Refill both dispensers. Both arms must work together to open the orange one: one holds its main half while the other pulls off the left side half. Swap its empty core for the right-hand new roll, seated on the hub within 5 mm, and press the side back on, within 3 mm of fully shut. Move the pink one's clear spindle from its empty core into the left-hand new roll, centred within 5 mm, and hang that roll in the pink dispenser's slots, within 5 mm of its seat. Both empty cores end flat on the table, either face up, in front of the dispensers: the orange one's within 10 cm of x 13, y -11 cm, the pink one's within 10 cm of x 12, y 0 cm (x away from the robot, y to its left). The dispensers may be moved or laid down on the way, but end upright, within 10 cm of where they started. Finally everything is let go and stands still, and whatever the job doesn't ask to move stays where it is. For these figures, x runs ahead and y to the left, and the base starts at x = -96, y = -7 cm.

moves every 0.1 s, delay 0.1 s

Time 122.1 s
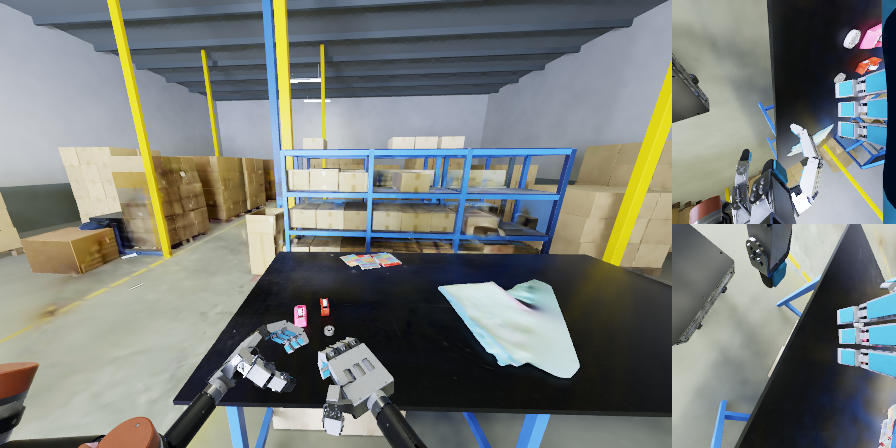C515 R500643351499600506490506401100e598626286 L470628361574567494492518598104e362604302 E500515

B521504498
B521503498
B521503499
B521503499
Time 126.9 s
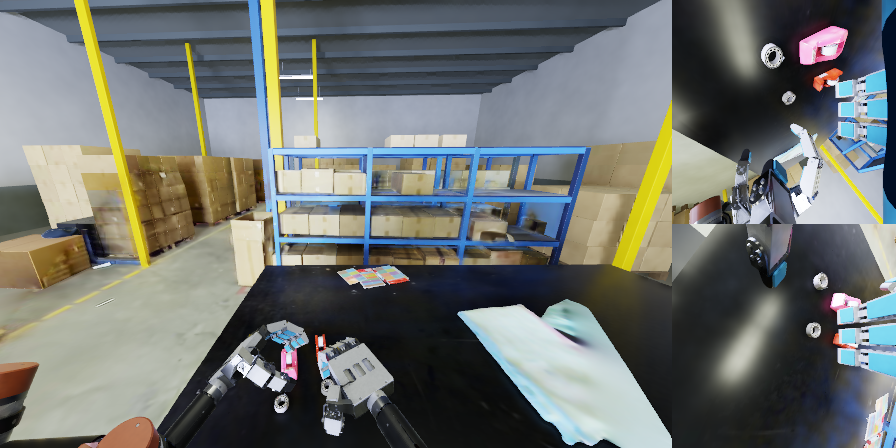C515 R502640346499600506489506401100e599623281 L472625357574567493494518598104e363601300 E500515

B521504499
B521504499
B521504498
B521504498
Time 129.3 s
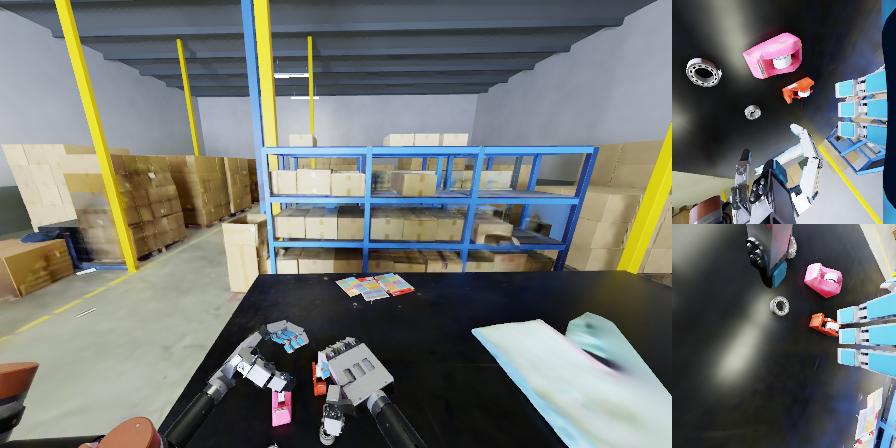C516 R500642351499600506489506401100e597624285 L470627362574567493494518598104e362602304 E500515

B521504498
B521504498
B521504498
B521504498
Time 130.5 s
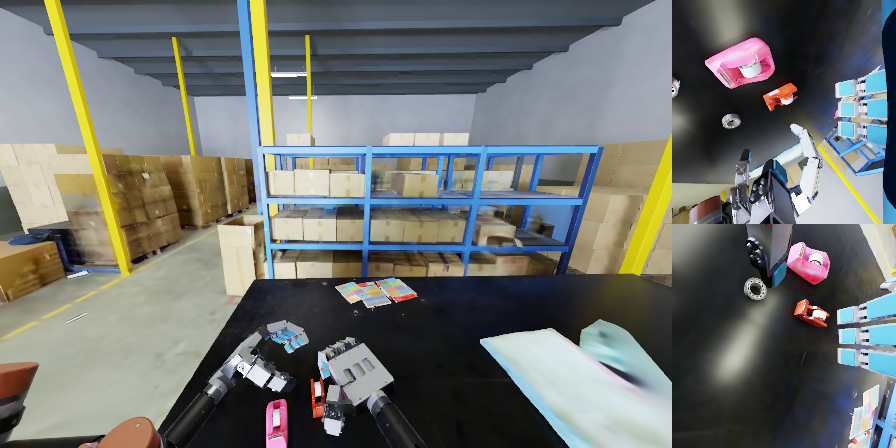C515 R502641355499600506489506401100e599623289 L472626365574567493494518598104e364601308 E500515

B521504498
B521504498
B521504498
B521504498
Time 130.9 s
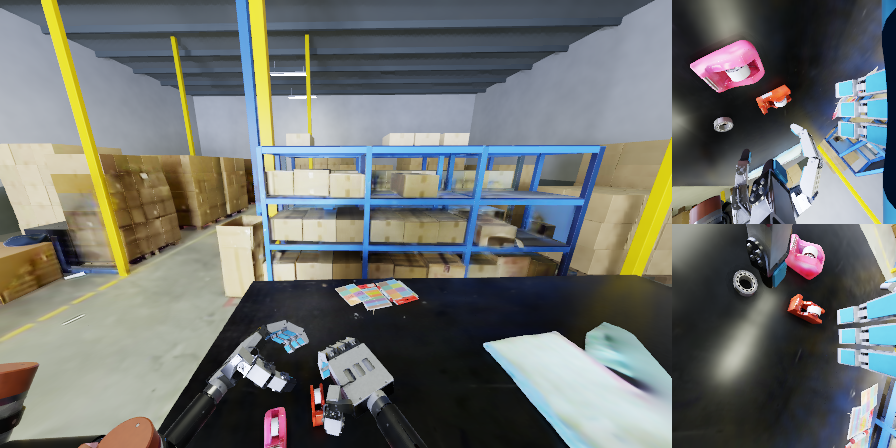C516 R501645351499600506489506401100e598628286 L471631362574567493494518598104e363606304 E500515

B521504498
B520504499
B520504499
B520504498
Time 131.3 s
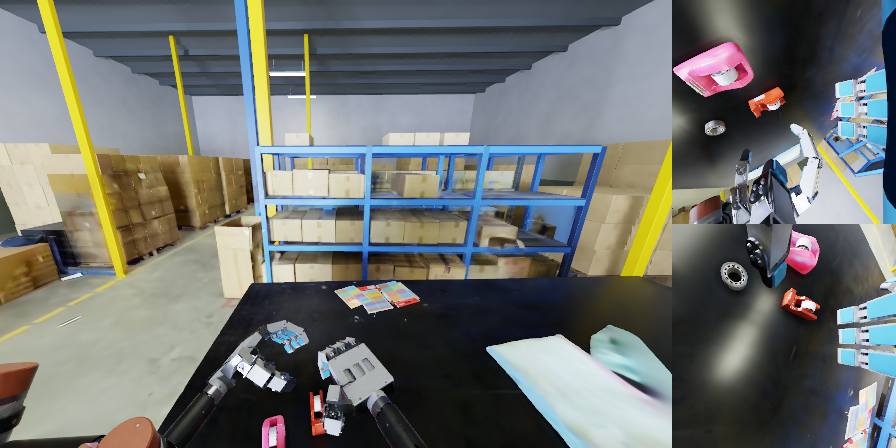C515 R499642351499600506490506401100e597624286 L469627361574567493493518598104e361602303 E500515

B520504498
B521504498
B521504498
B521504498
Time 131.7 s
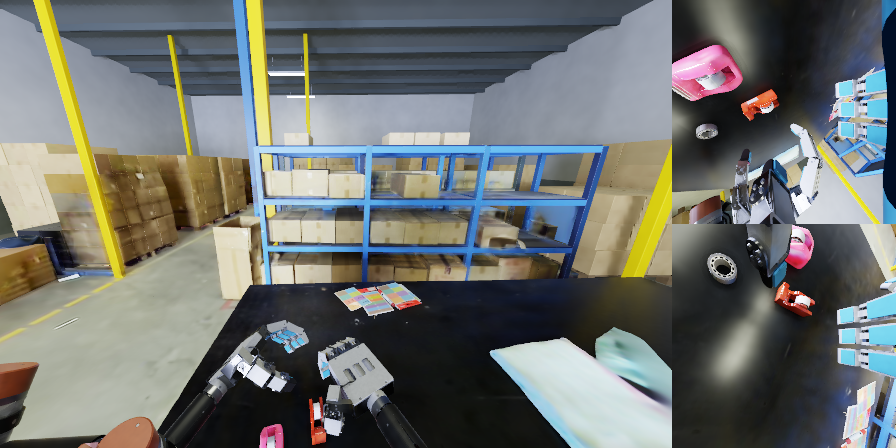C515 R501642351499600506489506401100e598624286 L471627362574567493494518598104e363602304 E500515

B516503499
B511502499
B506502500
hold
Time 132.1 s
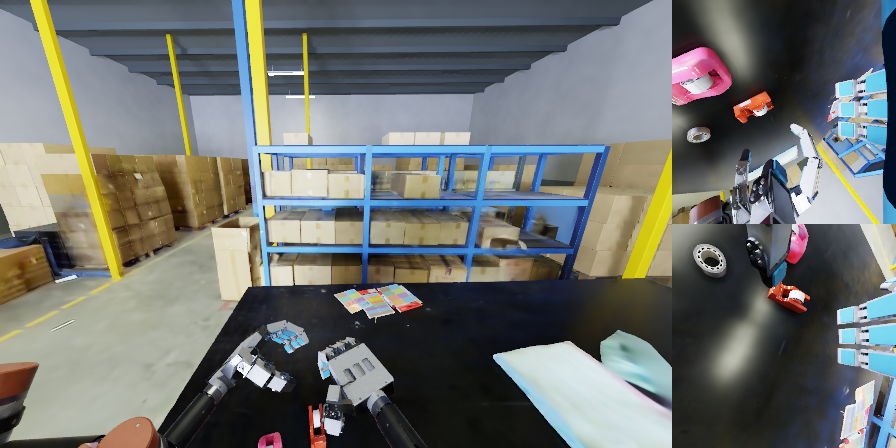C515 R500643352499600506490506401100e597626288 L470628363574567493493518598104e362604304 E500515

hold
hold
E557682
E557682
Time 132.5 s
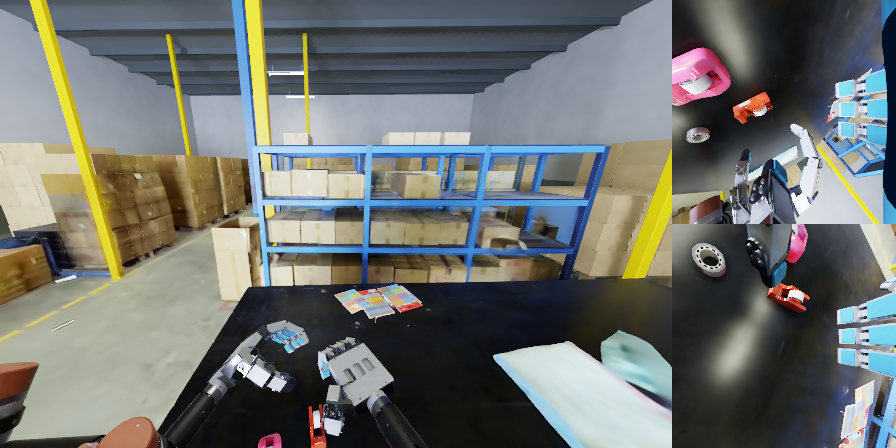C515 R500643352499600506490506401100e598626287 L470628363574567493493518598104e362604304 E503524

E522637
E502566
E501516
hold
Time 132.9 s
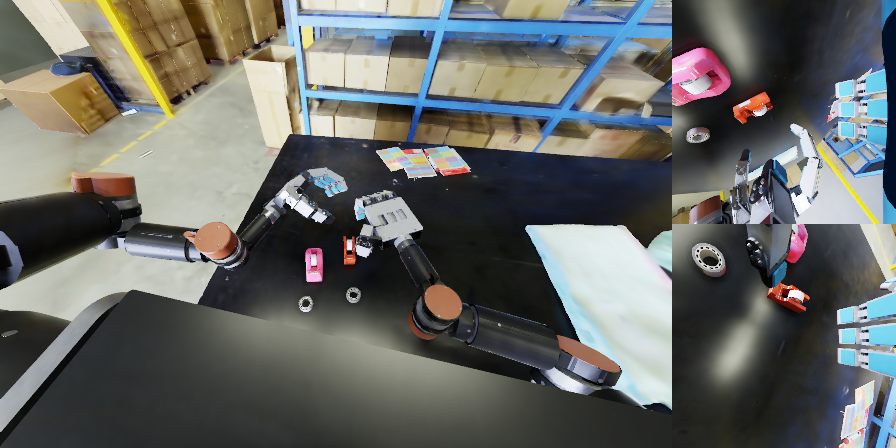C552 R522633343500600506472506404100e606616262 L494619359572567480511518598104e377594321 E511551

hold
R496508500
R493517499500501500500
R492523499
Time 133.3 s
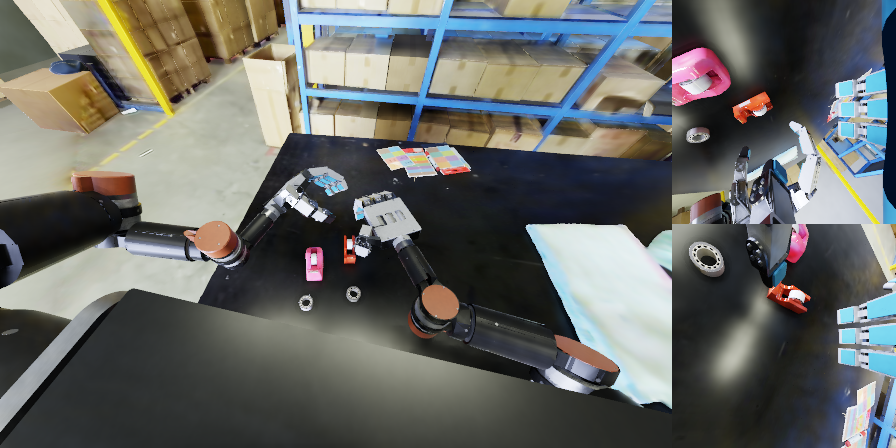C552 R521636343499600506471506404100e605616261 L494618359572567480511518598104e377594321 E511552

R491526499e494497501
R495525499e497497503
R499523500
R500520500
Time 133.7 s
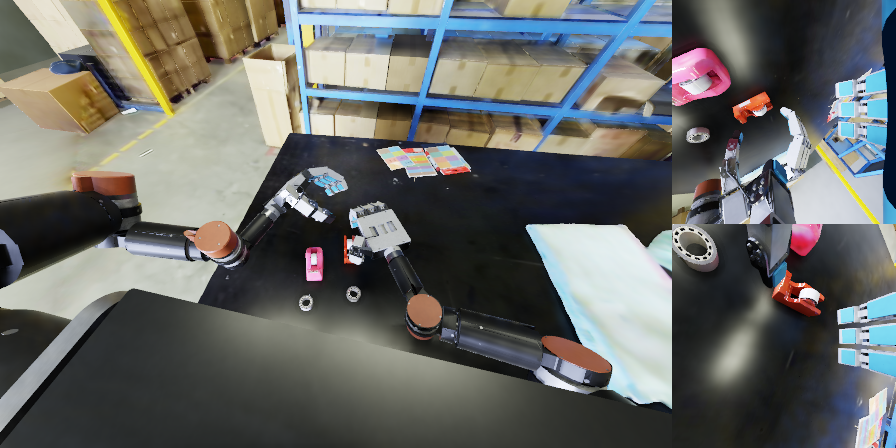C552 R518647343499600506471505404101e603616261 L494618359572567480511518598104e377594321 E511552

R501517500
R501512500
R500509499
R500504500500500499492e500495505
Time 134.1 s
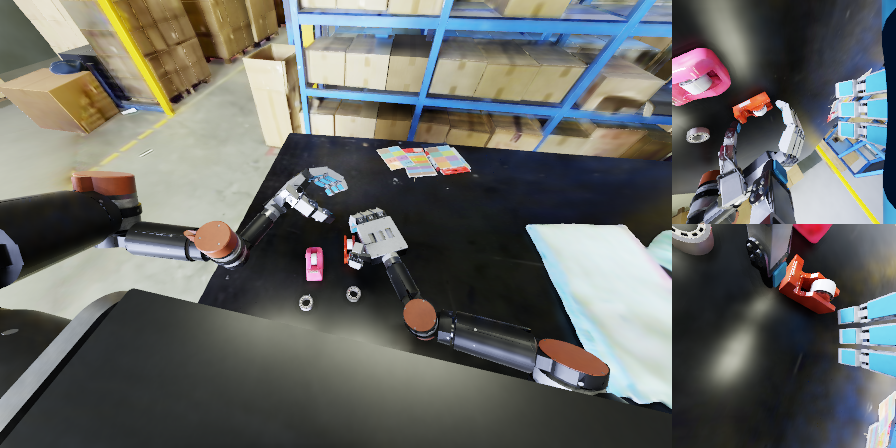C552 R518653343500600506471506405101e602617260 L494618359572567480511518598104e377594321 E511552

R500500502500500499492e500493508
R500499503500500500490
R501500502500500500490
R500500501500500500482
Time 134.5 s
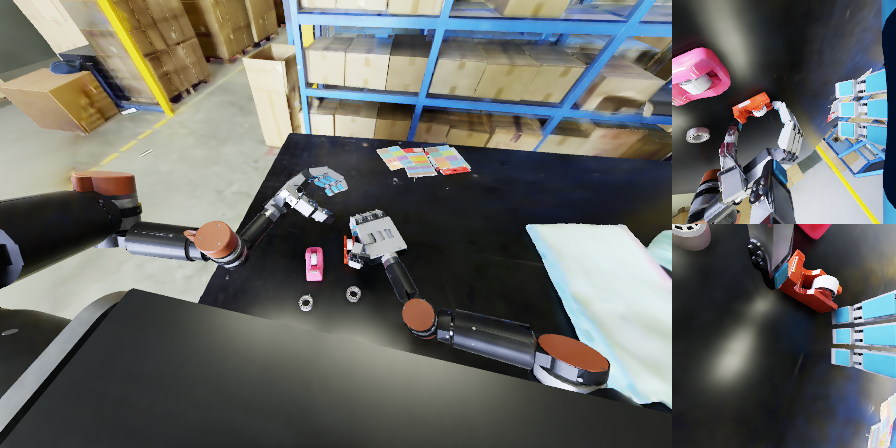C552 R518654344500600506471506405085e602615261 L494618359572567480511518598104e377594321 E511552

R500499500500500500482
hold
hold
hold
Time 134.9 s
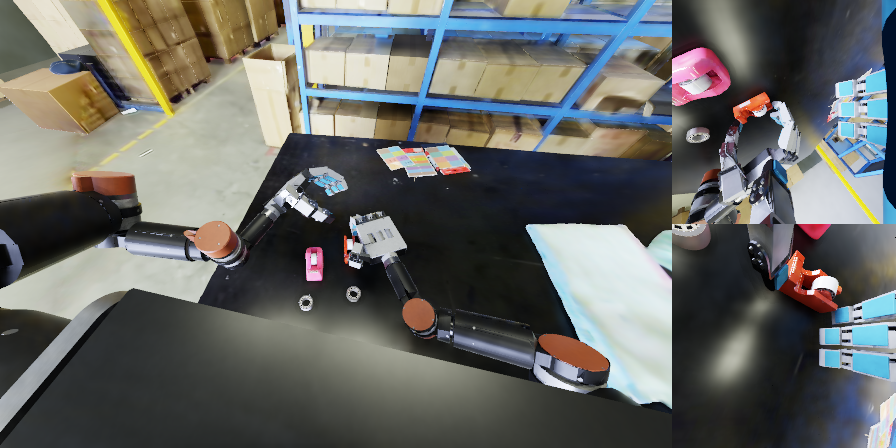C552 R518654344500600506471506404068e603615261 L494618359572567480511518598104e378594321 E511552

hold
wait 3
R500491500 L510498496
R500483500 L519497493
R501472501500501502500 L525497491
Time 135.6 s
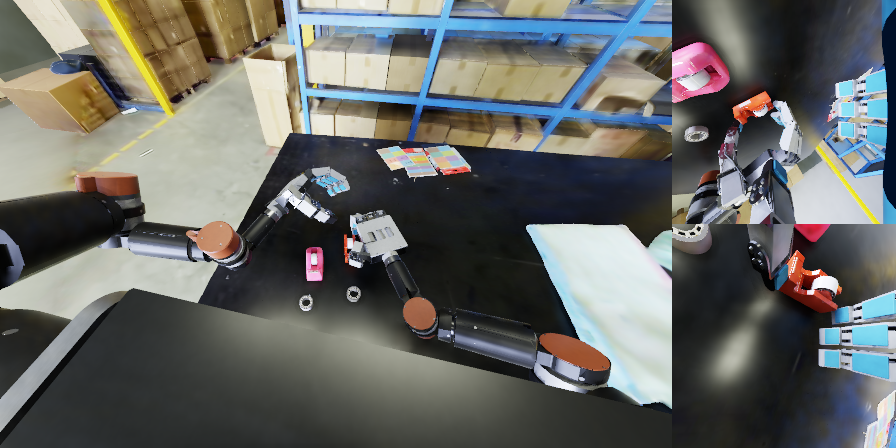C551 R516650346501600506471506404068e602614265 L495617360572567480510518598105e378593323 E511552

R503463501501502504500 L527497490500501500500
R508466501502507511500 L522497491
R513472502503510518500 L517498493
R515480502504510519500e510505495 L509499496
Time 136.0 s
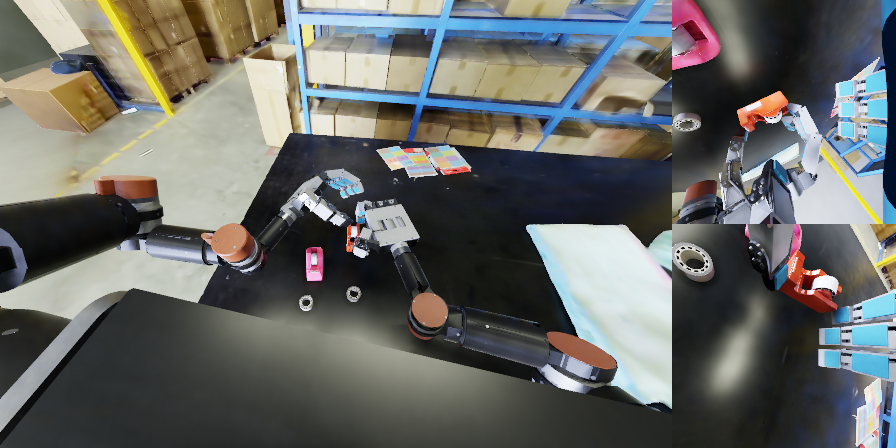C551 R520634347484598510462503408067e604614264 L506616356571567480511518598105e387595323 E511552

R516485502503511518500e507505495 L502499499
R516486502503511517500
R516487501503511518500
R514488501503510517500 Le502495503
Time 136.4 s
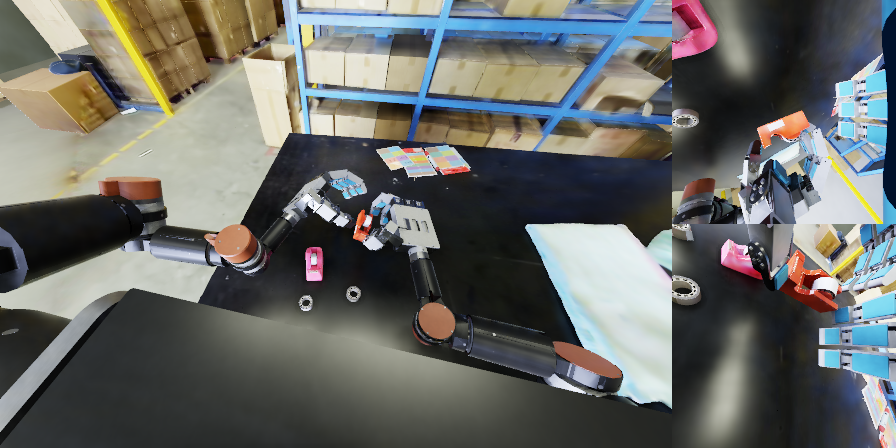C551 R526628348462591518448495415068e606617261 L507616356571567480511518598105e389595323 E511552

R513489502503509516500 Le502494503
R507494501502505508500
hold
hold
